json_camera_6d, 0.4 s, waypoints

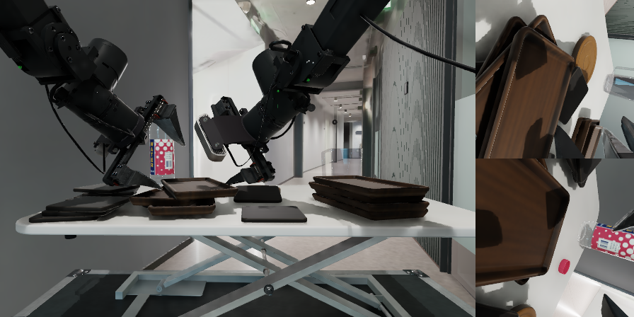R -32 4 565, -62 53 58, -42 -84 34, 88. L -123 7 531, 51 55 66, 36 -83 42, 88. Camera 107, 0 -100 -4
{"right": {"position": [-0.032, 0.004, 0.565], "rotation": [-0.666, 0.033, -0.745, -0.417, -0.845, 0.335], "gripper": 0.088}, "left": {"position": [-0.123, 0.007, 0.531], "rotation": [-0.779, -0.020, 0.627, 0.359, -0.835, 0.418], "gripper": 0.088}}

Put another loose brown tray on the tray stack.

{"right": {"position": [-0.045, 0.009, 0.552], "rotation": [-0.635, 0.017, -0.772, -0.436, -0.833, 0.340], "gripper": 0.088}, "left": {"position": [-0.105, 0.007, 0.522], "rotation": [-0.753, -0.011, 0.658, 0.371, -0.833, 0.411], "gripper": 0.088}}
